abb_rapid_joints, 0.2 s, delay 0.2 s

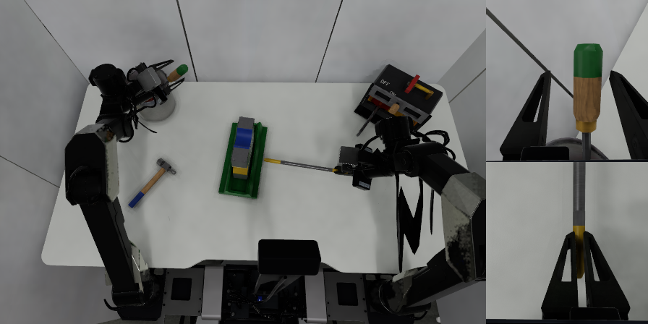R joints 9 102 -66 35 31 -69, 304 -192 78, 19 56 -81, 98 -15 13, 10. L joints 6 126 -82 -36 -55 39, 547 254 171, 66 -74 -11, -67 -52 -53, 53. Camera 8 42 824, 39 3 -92, 3 -100 -2
T_ROB_R: MoveAbsJ [9.1,101.9,-65.9,35.0,31.5,-69.4], vmax, fine, tool0;
T_ROB_R: g_MoveTo 9.8;
T_ROB_L: MoveAbsJ [6.0,126.3,-81.9,-35.9,-54.6,39.5], vmax, fine, tool0;
T_ROB_L: g_MoveTo 53.1;

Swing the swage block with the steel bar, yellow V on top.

T_ROB_R: MoveAbsJ [14.1,99.3,-64.5,31.6,29.1,-65.1], vmax, fine, tool0;
T_ROB_R: g_MoveTo 0.0;
T_ROB_L: MoveAbsJ [8.1,124.2,-78.6,-36.1,-57.0,40.2], vmax, fine, tool0;
T_ROB_L: g_MoveTo 53.7;
